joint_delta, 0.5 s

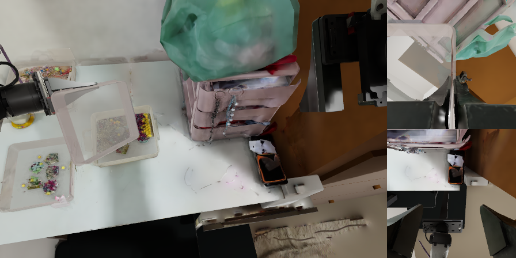R joints -10 85 111 -87 -4 -10, 274 -273 320, 50 -1 -87, 0 -100 2, 87. L joints 6 114 72 1 72 -96, 437 102 186, 33 -92 -21, 73 11 68, 3. Camera 122 -26 564, 46 -14 -88, -16 -98 8

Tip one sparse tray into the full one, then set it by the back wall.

L488472547341437614497
